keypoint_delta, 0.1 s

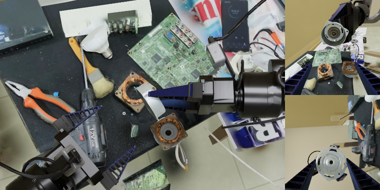R 23 805 175, -100 7 6, 7 100 -2, 74. L -55 844 121, 74 16 65, 64 11 -76, 102. Camera 1022, 0 98 22, 100 0 0

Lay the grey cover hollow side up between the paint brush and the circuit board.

R493504498507523509492440495 L487486507506499480514493497
